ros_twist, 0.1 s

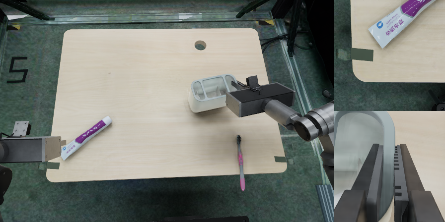R 589 -144 126, 71 16 -69, 19 -98 -3, 6. L 395 406 209, 30 1 -95, -1 -100 -1, 92. Camera 246 129 807, 35 -6 -93, -5 -100 4

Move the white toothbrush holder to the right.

right_twist: {linear: {x: -0.015, y: -0.189, z: 0.005}, angular: {x: -0.14, y: -0.12, z: 0.05}}
right_gripper: {position: 0.000}
left_twist: {linear: {x: 0.000, y: 0.000, z: 0.000}, angular: {x: 0.00, y: 0.00, z: 0.00}}
left_gripper: {position: 0.092}
